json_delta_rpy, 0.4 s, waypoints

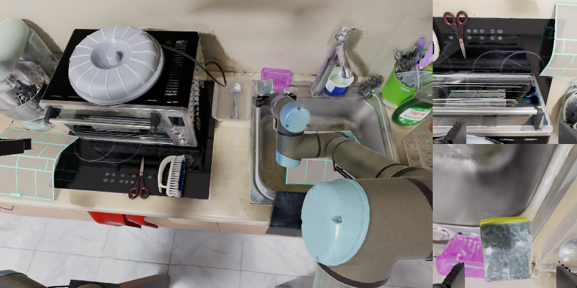R 762 -156 246, 73 13 -67, -18 98 0, 87. L 373 452 573, 48 2 -88, 0 100 2, 87. Camera 185 -32 1038, 41 7 -91, 8 -100 -4

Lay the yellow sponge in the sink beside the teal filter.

{"right": {"position": {"x": 8.3, "y": 2.1, "z": -7.0}, "rotation": {"roll": -0.5, "pitch": 0.4, "yaw": 0.0}}}
